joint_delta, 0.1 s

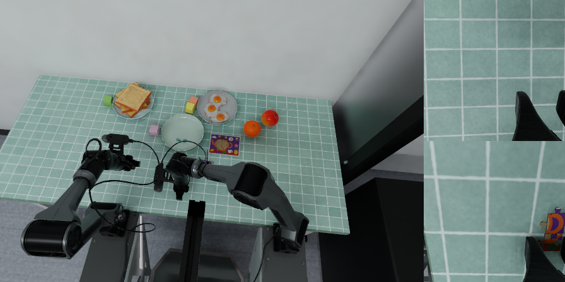R joints 69 124 -86 0 57 -22, 147 85 12, 0 0 -100, 100 3 0, 26. L joints 2 59 -23 -5 38 7, 194 299 82, 35 0 -94, -1 -100 0, 29. Camera -153 -37 979, 46 3 -89, 9 -100 2

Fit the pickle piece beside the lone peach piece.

R500502503500495499500 L500500500500500500501
